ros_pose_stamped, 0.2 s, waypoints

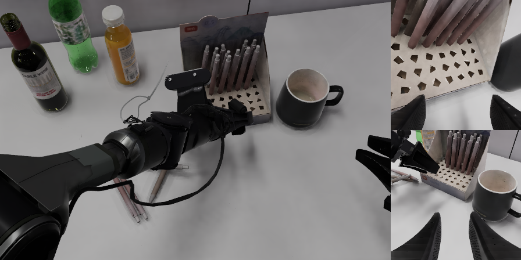R 244 -259 169, 74 57 -36, 61 -79 -1, 25. L 384 -70 84, 52 -53 -67, -27 -84 47, 59. Camera 13 38 697, 49 -7 -87, -13 -99 0
right_pose: {position: {x: 0.2439, y: -0.2591, z: 0.1693}, orientation: {x: -0.781, y: -0.264, z: -0.535, w: 0.184}}
right_gripper: {position: 0.0250}
left_pose: {position: {x: 0.3841, y: -0.0698, z: 0.0845}, orientation: {x: 0.911, y: -0.057, z: 0.302, w: 0.275}}
left_gripper: {position: 0.0591}

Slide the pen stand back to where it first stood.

right_pose: {position: {x: 0.2441, y: -0.2592, z: 0.1699}, orientation: {x: -0.780, y: -0.266, z: -0.536, w: 0.183}}
right_gripper: {position: 0.0248}
left_pose: {position: {x: 0.3831, y: -0.0682, z: 0.0798}, orientation: {x: 0.913, y: -0.058, z: 0.297, w: 0.272}}
left_gripper: {position: 0.0604}
